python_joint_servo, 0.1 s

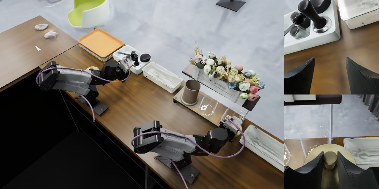R joints -48 42 11 33 -41 1, 261 -435 193, 99 -12 2, -12 -99 0, 21. L joints -31 40 10 12 -28 15, 265 254 116, 96 -3 -28, -14 -91 -39, 52. Camera -430 -443 1092, 49 40 -78, 63 -78 -1
right.servo_j([-0.844, 0.739, 0.188, 0.580, -0.722, 0.024])
right.gripper.move(0.021)
left.servo_j([-0.537, 0.695, 0.167, 0.201, -0.483, 0.259])
left.gripper.move(0.052)

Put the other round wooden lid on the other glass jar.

right.servo_j([-0.835, 0.748, 0.195, 0.594, -0.670, 0.020])
right.gripper.move(0.000)
left.servo_j([-0.429, 0.684, 0.175, 0.027, -0.879, -0.183])
left.gripper.move(0.054)
